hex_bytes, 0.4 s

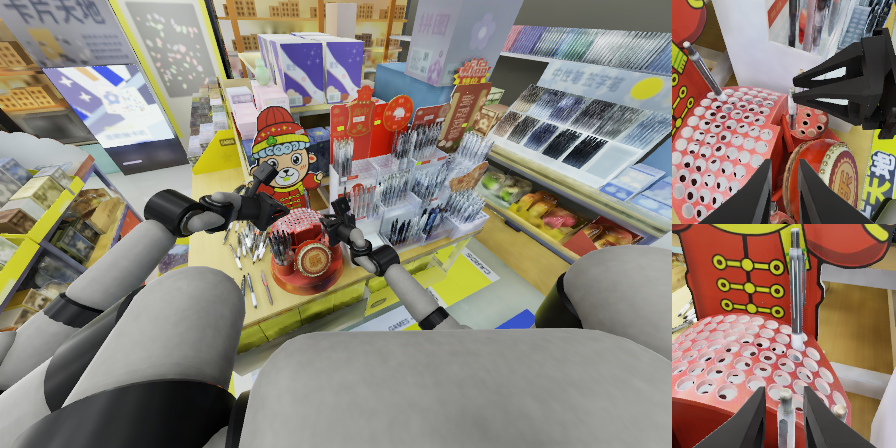R -29 470 494, -66 17 73, 74 -1 67, 19. L -131 373 424, 59 56 58, 70 0 -72, 14. Base. Camera 676, 1 71 71, 100 -2 0

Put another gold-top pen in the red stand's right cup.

B8388E70C6E778F83DC77800800800800800800D69800800800
